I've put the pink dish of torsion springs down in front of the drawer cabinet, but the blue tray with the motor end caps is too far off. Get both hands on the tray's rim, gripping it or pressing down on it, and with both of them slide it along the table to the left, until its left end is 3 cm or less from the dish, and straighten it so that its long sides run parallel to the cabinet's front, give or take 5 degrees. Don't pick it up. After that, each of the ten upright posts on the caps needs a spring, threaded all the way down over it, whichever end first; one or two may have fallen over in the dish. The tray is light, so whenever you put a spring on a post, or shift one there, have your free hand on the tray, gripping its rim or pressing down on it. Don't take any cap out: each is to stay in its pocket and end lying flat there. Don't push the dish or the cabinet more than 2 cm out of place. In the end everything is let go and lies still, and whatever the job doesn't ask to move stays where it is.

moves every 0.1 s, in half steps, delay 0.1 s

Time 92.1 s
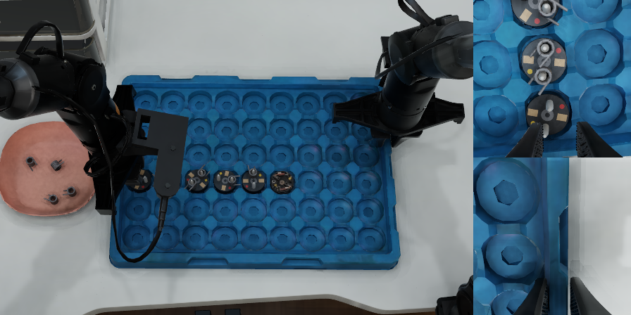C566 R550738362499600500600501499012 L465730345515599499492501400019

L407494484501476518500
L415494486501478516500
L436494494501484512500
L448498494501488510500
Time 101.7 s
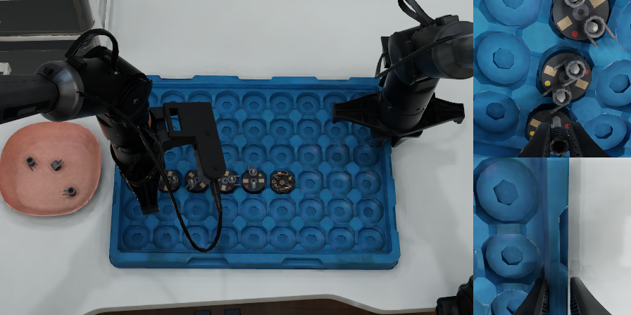C566 R550738362499600500600501499012 L470733347500600501522501402010

L500502500
L500506502
L500508502
L500508500
L498508500
L498508502
L500506502
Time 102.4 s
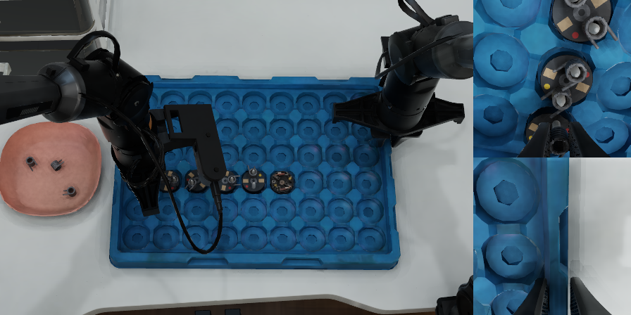C566 R550738362499600500600501499012 L470734347500600501522500402010

hold
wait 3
L500504502
L500508502
L500510502
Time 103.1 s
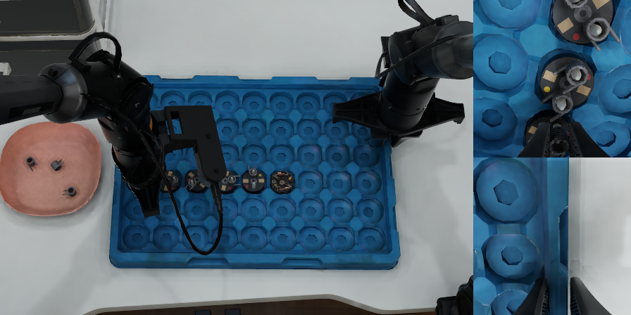C566 R550738362499600500600501499012 L470735347500600501522500402010

L498512500
L498508500500498500509
L498504500500498500509
L498502500500498500506
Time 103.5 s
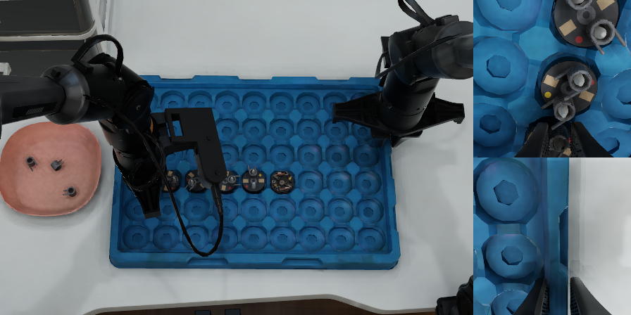C566 R550738362499600500600501499012 L470736347500600501522501403015

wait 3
L500486500
L500470500
L480458497500502502500
L462444493
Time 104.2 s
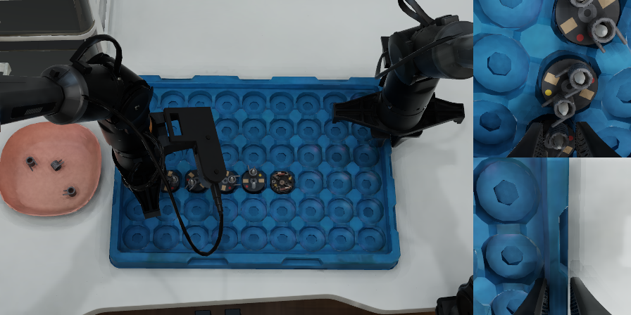C566 R550738362499600500600501499012 L470735347500600501523501403018

L441458490500506500500
L423476485500508502500
L417490482498510502500
L423492485500508500500
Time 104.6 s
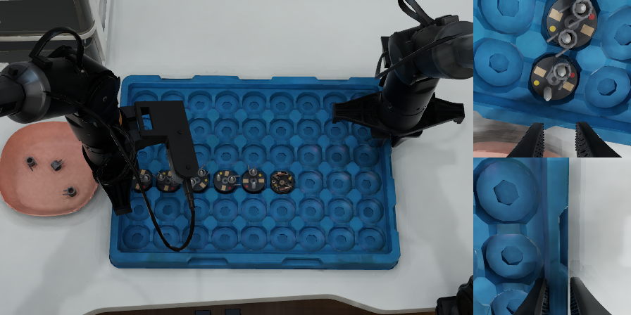C566 R550738362499600500600501499012 L460730345500600500523500403018

L446492492502508500500
L460496497504506498500
L466500500504506498500
L466500502504506498500
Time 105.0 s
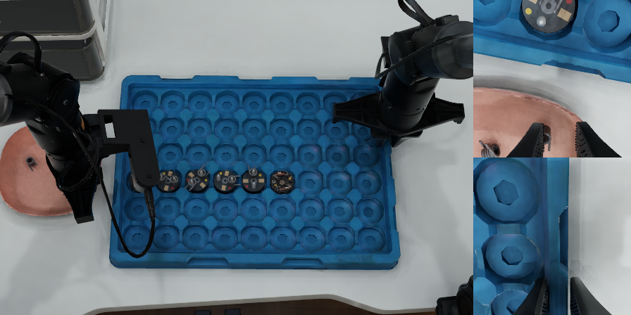C566 R550738362499600500600501499012 L451730343499600498522499402018

L472500502504506500500
L480502503504506500500
L486504505504506500500
L490506505504506498500
